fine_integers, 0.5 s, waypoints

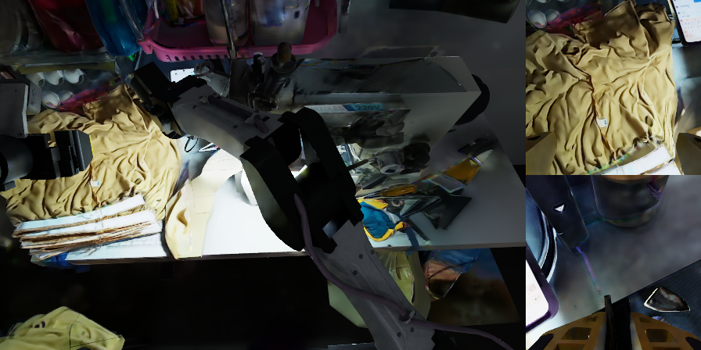R 503 59 125, 65 -32 -69, -44 -90 1, 14. L 342 305 253, 71 0 -70, 0 -100 0, 80. Camera 49 -2 649, 49 -5 -87, -6 -100 3
50306,5882,12479,26604,-6099,11380,1418,34204,30494,25341,-28990,34,-12072,7978

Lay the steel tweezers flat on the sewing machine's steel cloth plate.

49949,5792,12562,26873,-6072,11052,974,34238,30533,25394,-29031,-40,-12068,7964
